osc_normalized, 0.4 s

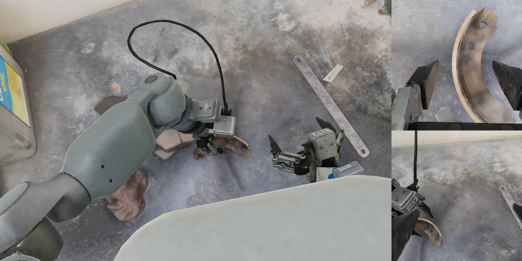R 304 -209 228, 81 13 -57, 16 -99 -1, 101. L 350 -90 22, -14 -44 -89, -95 30 0, 59. Camera 86 32 1212, 24 -5 -97, -20 -98 0

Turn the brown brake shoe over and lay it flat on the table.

[0.000, 0.000, 0.000, 0.000, 0.000, 0.000, -1.00, 0.004, 0.002, -0.026, 0.000, 0.000, 0.000, 0.66]
